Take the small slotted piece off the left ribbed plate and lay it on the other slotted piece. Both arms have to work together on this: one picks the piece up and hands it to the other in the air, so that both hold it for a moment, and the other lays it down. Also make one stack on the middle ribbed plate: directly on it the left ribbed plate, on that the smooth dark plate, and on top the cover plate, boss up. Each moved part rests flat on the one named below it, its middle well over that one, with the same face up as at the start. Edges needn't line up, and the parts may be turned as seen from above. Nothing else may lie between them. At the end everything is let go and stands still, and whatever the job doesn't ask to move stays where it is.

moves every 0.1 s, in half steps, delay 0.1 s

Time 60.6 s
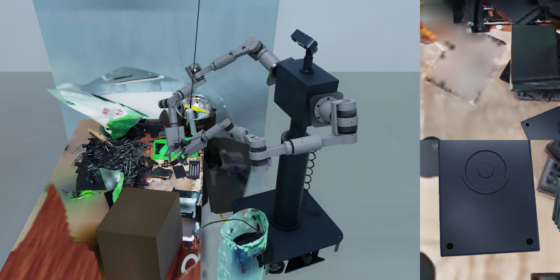C534 R460812649512585448403499477069e485739756 L454780622424565506508501600079e546711552

R500506500
R500506500
R500506500
hold
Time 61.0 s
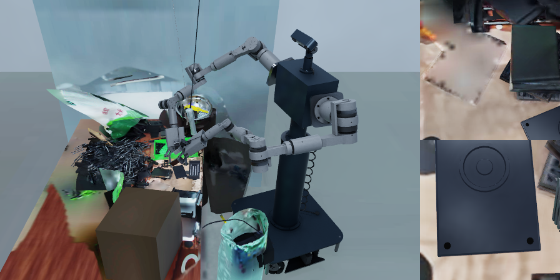C534 R460813649512585448403499477069e485739756 L454780622424565506508501600079e546711552

R500502500
R500504500
R500506500
R501506498
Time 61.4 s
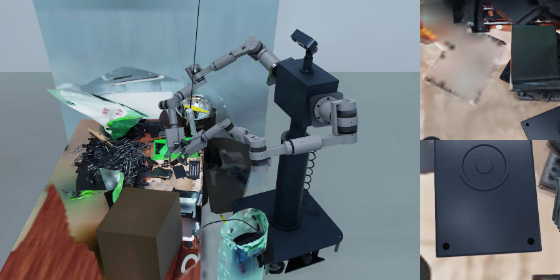C534 R460814649512585448403499477069e485740756 L454780622424565506508501600079e546711552

R501504498
R500506500
R500504500
R500504500
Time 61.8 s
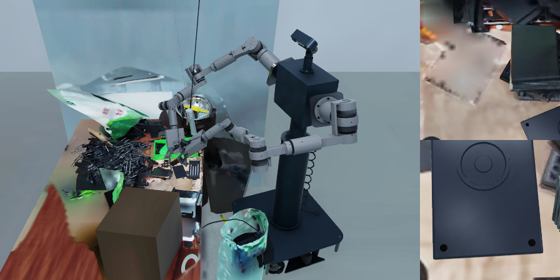C534 R459815649512585448403499477069e486740755 L454780622424565506508501600079e546711552

R500506500
R500506500
R500504500
R500504500
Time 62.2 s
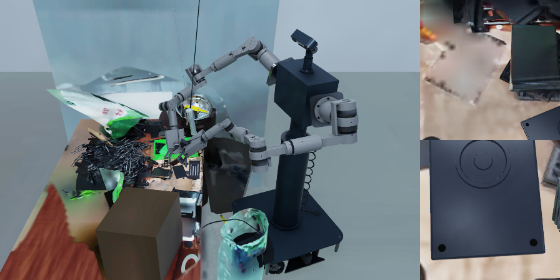C534 R459816649512585448403499477069e486741755 L454780622424565506508501600079e546711552

hold
R500504500
R500506500
R500506500
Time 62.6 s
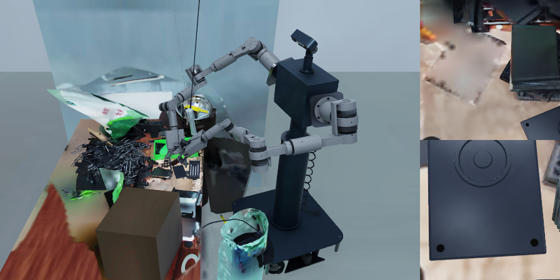C534 R459816649512585448403499477069e486741755 L454780622424565506508501600079e546711552

R500504500
R500500500
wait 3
R502496501
R502490501
R501492503501500498493
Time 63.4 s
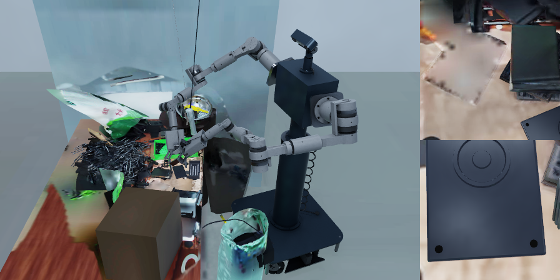C534 R459816649512585448403499477069e486741755 L454780622424565506508501600079e546711552

R499496502501502498493
R498498499500502500486
R500500500500500500486
R500500500500500500486
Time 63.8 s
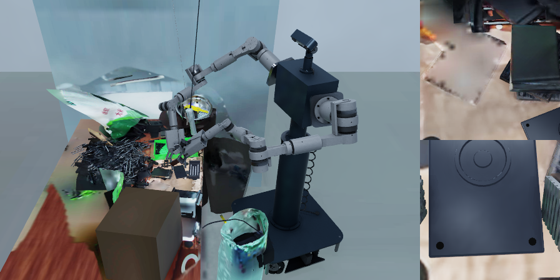C534 R460816649512585448403500477059e486741755 L454780622424565506508501600079e546711552

R500498500500500500486
R500500500500500500493
R500500500500500500493
R500492500500500500493
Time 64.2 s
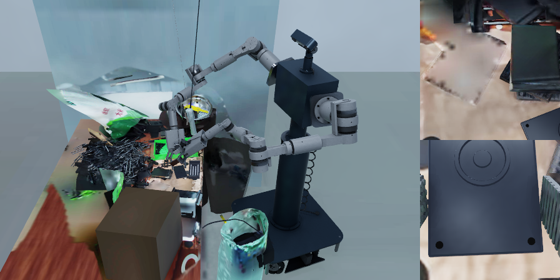C534 R460816649512585448403500477057e486740755 L454780622424565506508501600079e546711552

R500484500
R500450500
R498420499
R496446499
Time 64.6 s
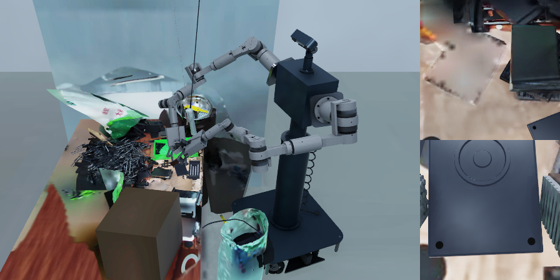C534 R461810650513585449403501477057e485738756 L454780622424565506508501600079e546711552

R496484500
hold
hold
hold
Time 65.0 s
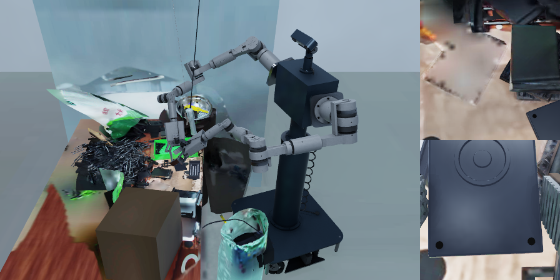C534 R460804649512585448403499477057e483735757 L454780622424565506508501600079e546711552

R487502495500506500490e501504496
R451506482499524502490e504508482
R419510470499542502490e505510468
R407512470500548500490e506510460
R418510474498544499490e506508460
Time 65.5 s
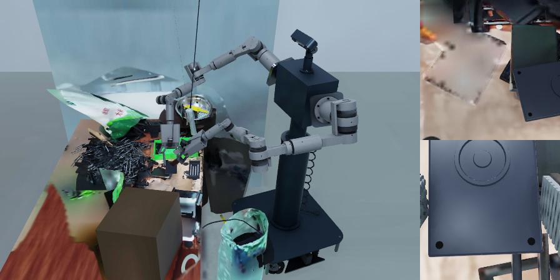C534 R447807646500585448400499499057e484737753 L454780622424565506508501600079e546711552

R449506481498528499490e505506474
R483504494500510500490e502502488
hold
hold
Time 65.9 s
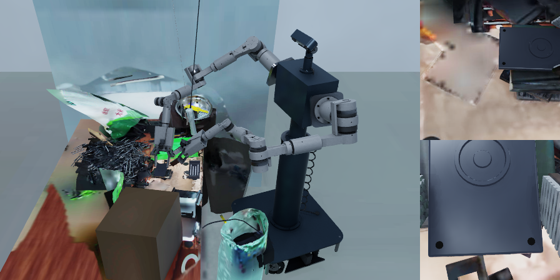C534 R438808644491585448401500517057e485738748 L454780622424565506508501600079e546711552

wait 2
R499504497
R497508497499500497490
R500512496
R499512497
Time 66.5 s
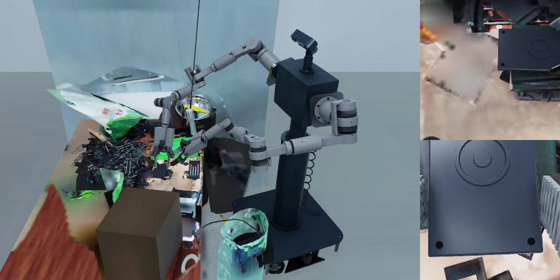C534 R438809643492585448401500517057e485738748 L454780622424565506508501600079e546711552

R501508498
hold
R500500500500500500518
R500500500500500500518
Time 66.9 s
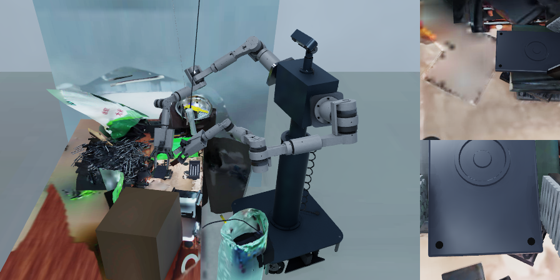C534 R438810643492585448401501517058e485739747 L454780622424565506508501600079e546711552

R500500500500500500516
R500500500500500500507
hold
hold
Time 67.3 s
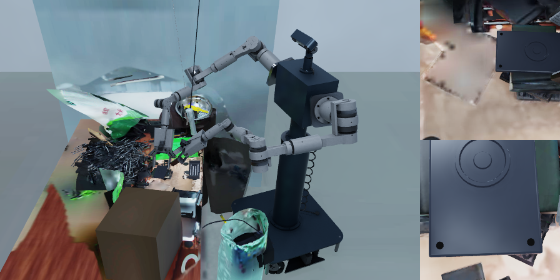C534 R438810643492585447401501517072e485738747 L454780622424565506508501600079e546711552

hold
R500482500
R499464502
R498436506499500502508
R498414510499500502508
R496408518499500502507
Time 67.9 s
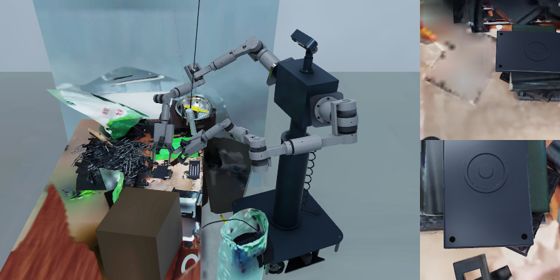C534 R438801644492585448401501517075e483735749 L454780622424565506508501600079e546711552

R495410524
R494448515
R495484502
hold
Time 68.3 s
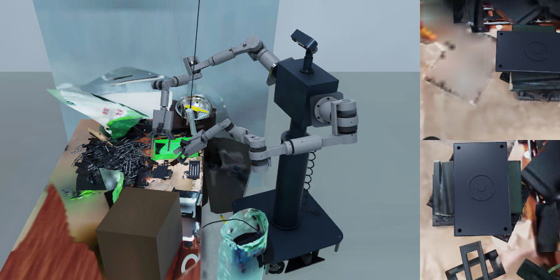C534 R437786646491584446401500517078e480728753 L454780622424565506508501600079e546711552

hold
hold
hold
hold
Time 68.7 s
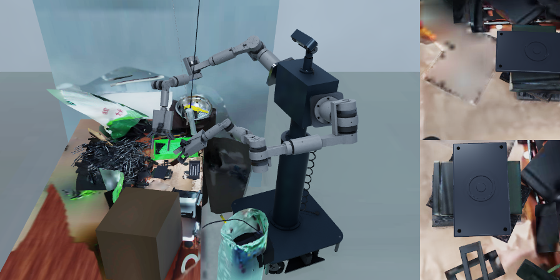C534 R437786646491584446401500517078e480728753 L454780623424565506508501600079e546711552

hold
hold
hold
hold
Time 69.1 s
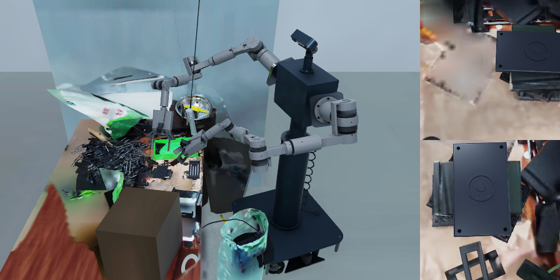C534 R437786646491584446401500517078e480728753 L454780623424565506508501600079e546711552

hold
hold
hold
hold
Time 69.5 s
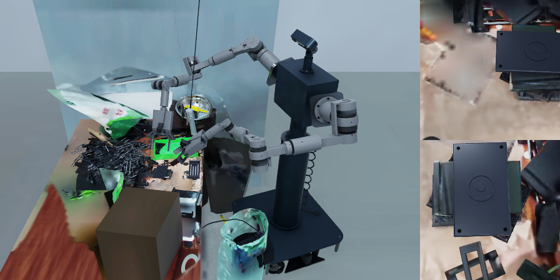C534 R437786646491584446401500517078e480728753 L454780623424565506508501600079e546711552

done
